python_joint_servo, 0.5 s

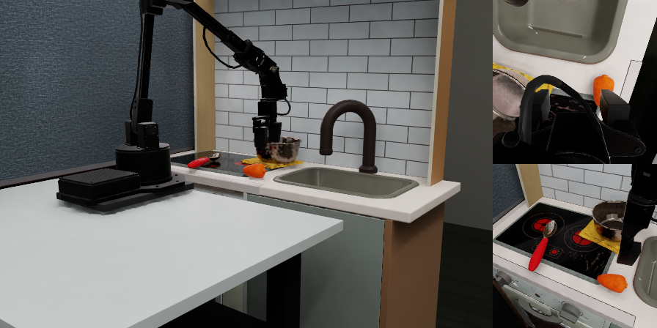R joints -19 9 26 1 54 59, 276 -90 80, 4 -2 -100, -98 -19 -4, 54. Camera -651 -768 247, 77 61 -19, 62 -78 0
arm.servo_j([-0.336, 0.156, 0.459, 0.022, 0.936, 1.035])
arm.gripper.move(0.054)

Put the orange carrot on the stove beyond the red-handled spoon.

arm.servo_j([-0.352, 0.136, 0.522, 0.027, 0.941, 1.154])
